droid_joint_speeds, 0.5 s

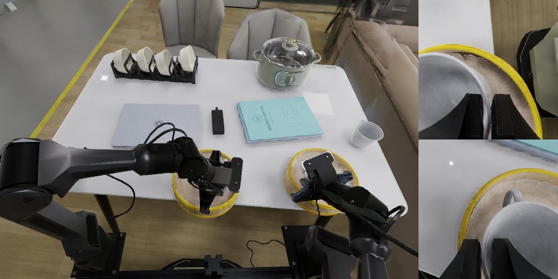R joints -24 32 -17 27 41 -57, 173 -284 110, 65 8 -76, 37 -91 22, 6. L joints -68 92 -63 1 45 32, 138 -29 115, 14 -36 -92, -96 16 -21, 5. Camera -134 1 695, 60 0 -80, 3 -100 2

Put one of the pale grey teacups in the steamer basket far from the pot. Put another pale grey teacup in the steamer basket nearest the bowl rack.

[0.00, 0.00, 0.03, 0.03, -0.04, -0.05, 0.73, 0.01, 0.01, 0.03, -0.04, -0.04, 0.04, 0.74]
